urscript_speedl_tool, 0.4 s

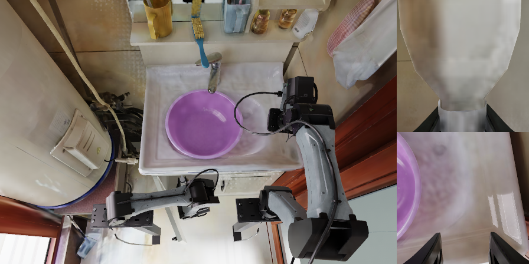R 253 658 370, 6 89 44, 99 0 -13, 40. L -90 1180 330, -21 21 96, -98 1 -22, 31. Camera 847, -1 89 46, 100 1 0

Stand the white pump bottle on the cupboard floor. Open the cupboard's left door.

speedl(in_tool([0.000, 0.000, 0.000, 0.00, 0.00, 0.00]), a=5) # right
rq_move(150) # right
speedl(in_tool([0.053, 0.003, 0.028, -0.04, 0.13, 0.03]), a=5) # left
rq_move(255) # left
